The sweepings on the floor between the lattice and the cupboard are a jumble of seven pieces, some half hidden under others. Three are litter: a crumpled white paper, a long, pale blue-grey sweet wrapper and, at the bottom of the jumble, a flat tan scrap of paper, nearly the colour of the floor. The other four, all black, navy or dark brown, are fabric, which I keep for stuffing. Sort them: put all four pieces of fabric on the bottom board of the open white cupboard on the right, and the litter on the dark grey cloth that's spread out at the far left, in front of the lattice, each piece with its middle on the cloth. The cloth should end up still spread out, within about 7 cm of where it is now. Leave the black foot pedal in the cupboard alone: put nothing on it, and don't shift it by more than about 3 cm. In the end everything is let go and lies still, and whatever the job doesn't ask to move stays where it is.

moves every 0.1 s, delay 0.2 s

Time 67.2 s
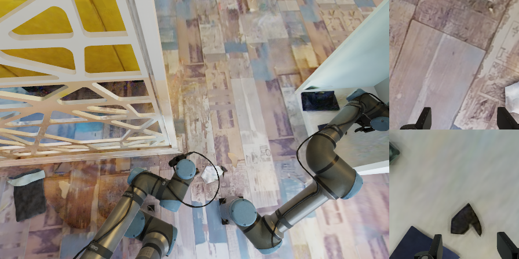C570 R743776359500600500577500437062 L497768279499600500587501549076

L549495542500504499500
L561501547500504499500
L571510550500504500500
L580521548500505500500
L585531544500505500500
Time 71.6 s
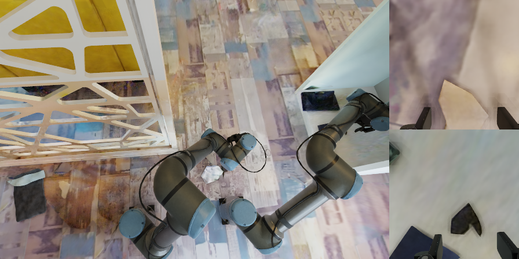C570 R743776359500600500577500437062 L569803317500600500593500536076

L500500500500500500460
L500500500500500500460
L500500500500500500460
L500500500500500500460
L499500500500500500460
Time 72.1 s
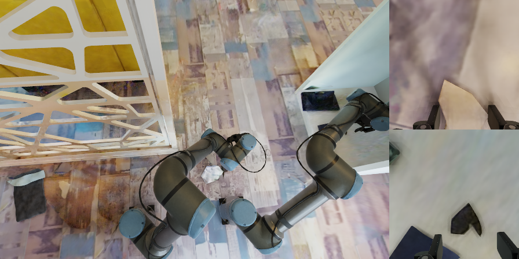C570 R743776359500600500577500437062 L569803317500600500593500536056

L499500500500500500460
L499500500500500500460
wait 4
L499494500
L499488500
L500483500
L501481501
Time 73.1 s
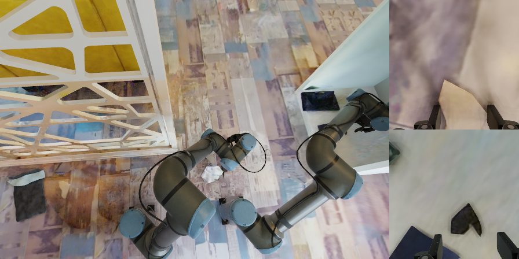C570 R743776359500600500577500437062 L569802317499600500593501536056

L501481501
L501484501
L501490502
L501495501
L501497501
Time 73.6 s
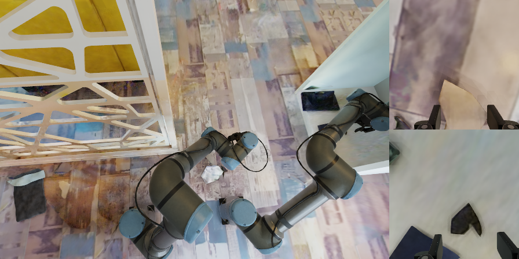C570 R743775359500600500577500437062 L569796317499600500593501536056

L501497501
L501498501
hold
L500499500500500500460
L500500500500500500460
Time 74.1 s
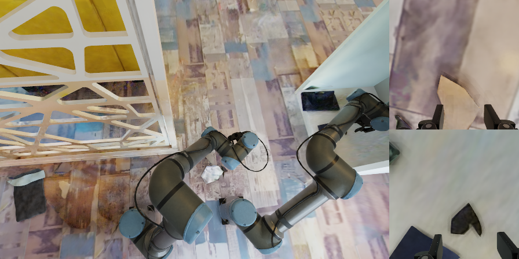C570 R743775359500600500577500437062 L569795317500600500593500536039

L500500500500500500471
L500500500500500500488
hold
hold
L500500500500500500540
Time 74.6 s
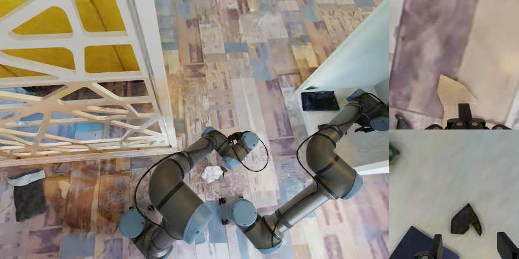C570 R743775359500600500577500437062 L569795317500600500593500536000

L500500500500500500540
L500500500500500500540
L500500500500500500540
L500500500500500500540
L500500500500500500533
